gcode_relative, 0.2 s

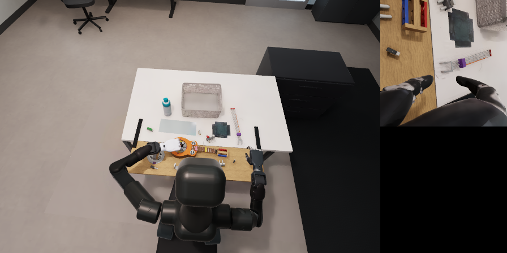R 426 -321 175, 61 33 -72, 77 -6 63, 29, tips -17 93 167, -16 146 178, -33 104 137, -39 104 115, -53 104 115. L 430 138 95, 0 -21 -98, 11 -97 21, 7, tips 42 114 145, 40 153 143, 50 116 106, 63 116 91, 86 113 82. Camera -88 29 1286, 52 3 -86, 8 -100 2

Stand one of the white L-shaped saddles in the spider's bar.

T1 G91 G1 X0.0 Y0.0 Z0.0 A0.0 B0.0 C0.0 S32.5
T2 G91 G1 X10.7 Y-5.7 Z-1.8 A0.3 B-0.3 C-5.5 S0.0
